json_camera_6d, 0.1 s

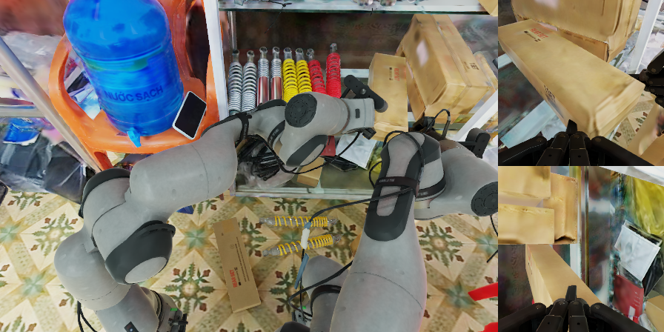R 458 -101 795, 11 -45 88, -3 89 46, 0. L 339 -125 815, 68 -4 73, 54 71 -46, 0. Camera 1143, -1 -56 -83
{"right": {"position": [0.458, -0.101, 0.795], "rotation": [0.993, 0.076, -0.089, -0.027, 0.889, 0.458], "gripper": 0.000}, "left": {"position": [0.339, -0.125, 0.815], "rotation": [0.495, -0.706, -0.506, 0.536, 0.707, -0.462], "gripper": 0.000}}

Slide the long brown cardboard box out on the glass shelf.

{"right": {"position": [0.439, -0.085, 0.795], "rotation": [0.999, 0.039, -0.037, -0.019, 0.897, 0.441], "gripper": 0.000}, "left": {"position": [0.341, -0.113, 0.802], "rotation": [0.487, -0.703, -0.518, 0.508, 0.711, -0.487], "gripper": 0.000}}
